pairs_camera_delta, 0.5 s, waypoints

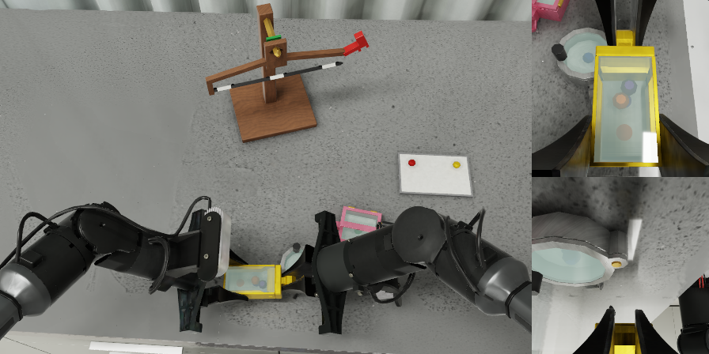R 39 140 666, -65 35 68, -1 88 -47, 12. L -43 138 667, 69 35 63, -2 88 -47, 40. Camera 715, -4 -47 -88

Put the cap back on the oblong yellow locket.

R: position x=+2 y=+0 z=-2 rotation rx=+0.1 ry=-0.2 rz=+0.5 grip=-12 | L: position x=-2 y=+1 z=-1 rotation rx=+0.0 ry=+0.3 rz=+0.1 grip=-40
